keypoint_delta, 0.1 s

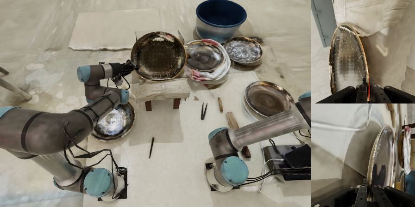R 852 976 500, -52 55 65, -34 -84 43, 7. L -128 696 667, 73 43 53, -51 86 0, 7. Camera 1000, -2 86 52, 100 2 0

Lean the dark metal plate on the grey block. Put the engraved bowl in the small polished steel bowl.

R500485500497494504502505498 L501486501504495499496507499
